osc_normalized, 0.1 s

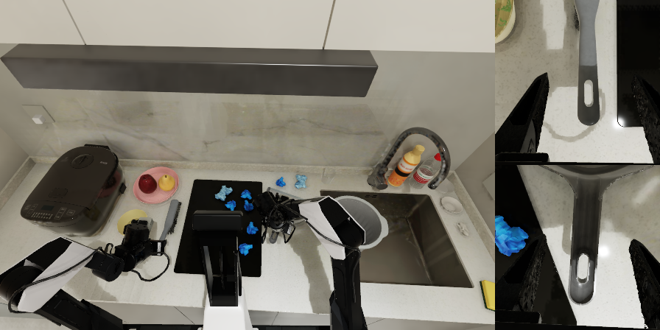R 348 -172 102, 35 -13 -93, -38 -93 -1, 65. L 275 271 120, 62 -5 -78, -6 -100 1, 66. Camera -80 -65 989, 63 1 -77, 1 -100 0

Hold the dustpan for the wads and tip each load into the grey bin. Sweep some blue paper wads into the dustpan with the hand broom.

[0.009, -0.002, -0.044, -0.004, 0.007, -0.001, -0.28, 0.006, -0.003, -0.061, 0.004, 0.012, -0.011, -0.30]
